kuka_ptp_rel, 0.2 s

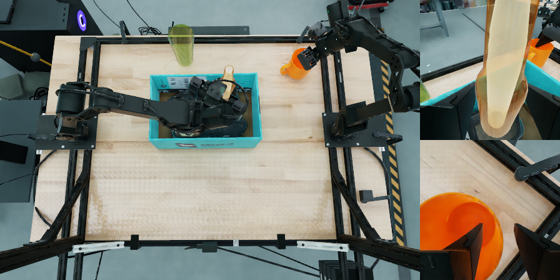R joints -77 80 46 -37 -9 -22, 272 -363 74, 25 22 -94, 61 -79 -2, 35. L joints -3 118 87 -15 -53 -39, 109 -53 179, 78 -47 -41, -51 -86 -1, 52. Camera -244 -4 981, 22 0 -98, -1 -100 0

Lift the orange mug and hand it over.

R: GRIP(34.1)
L: PTP_REL {A1 -0.05, A2 0.44, A3 -0.99, A4 1.35, A5 -0.02, A6 -0.04}
L: GRIP(11.5)
